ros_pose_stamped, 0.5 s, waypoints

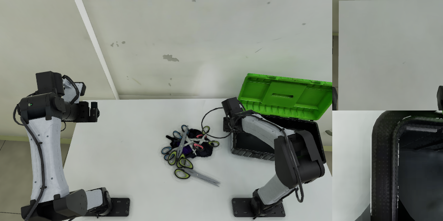R 350 -266 45, 38 -25 -89, -16 -97 20, 12. L 274 350 302, 46 -2 -89, -1 -100 2, 98. Camera -98 35 918, 53 3 -85, 1 -100 -3
right_pose: {position: {x: 0.3503, y: -0.2663, z: 0.0454}, orientation: {x: 0.971, y: -0.056, z: 0.201, w: 0.116}}
right_gripper: {position: 0.0124}
left_pose: {position: {x: 0.2740, y: 0.3499, z: 0.3024}, orientation: {x: 0.972, y: -0.001, z: 0.237, w: 0.011}}
left_gripper: {position: 0.0982}

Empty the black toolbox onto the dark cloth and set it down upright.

right_pose: {position: {x: 0.3521, y: -0.2659, z: 0.0454}, orientation: {x: 0.971, y: -0.050, z: 0.200, w: 0.117}}
right_gripper: {position: 0.0520}
left_pose: {position: {x: 0.2739, y: 0.3499, z: 0.3024}, orientation: {x: 0.972, y: -0.001, z: 0.237, w: 0.011}}
